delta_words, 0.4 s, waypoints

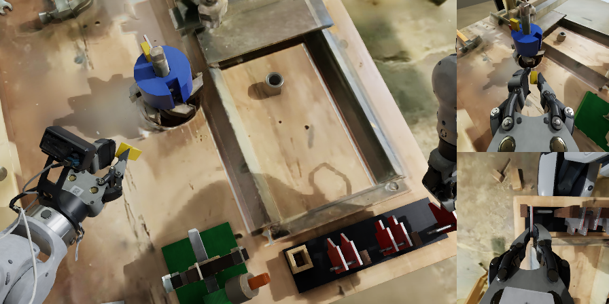R 360 704 150, 14 85 -50, -94 -4 -34, 5. L -179 666 222, 43 38 82, 88 0 -47, 12. Camera 798, 0 95 32, 100 0 0

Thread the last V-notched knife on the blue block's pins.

R left 16 up 2 near 8 tipaway 1 tipleft 1 close 5 L right 0 close 12
